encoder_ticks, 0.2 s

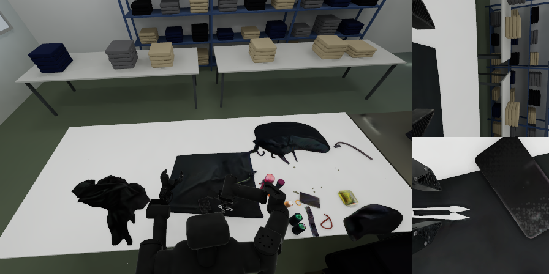R joints -64 -38 82 -108 -64 86 1, 360 -144 43, -1 1 -100, 94 -34 -1, 47. L joints -2 8 0 -120 9 41 -6, 587 204 239, 95 -18 -24, -18 -98 3, 108. Camera -72 -8 1350, 65 -2 -76, -6 -100 -2
1319,1613,2983,816,1316,3021,2059,47,2030,2142,2043,678,2153,2520,1978,108

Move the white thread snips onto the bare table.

1294,1608,3020,828,1296,2997,2045,46,2030,2142,2043,678,2153,2520,1978,108
